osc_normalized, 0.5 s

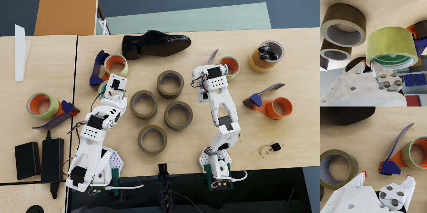R 273 -148 112, 38 1 -92, 5 -100 2, 68. L 199 124 130, 63 -24 -74, 38 93 2, 6. Camera 6 14 696, 26 -3 -96, -5 -100 2

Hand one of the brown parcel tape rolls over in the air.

[0.006, 0.294, -0.090, 0.003, 0.055, 0.252, -0.18, 0.000, 0.000, 0.000, 0.000, 0.000, 0.000, 1.00]
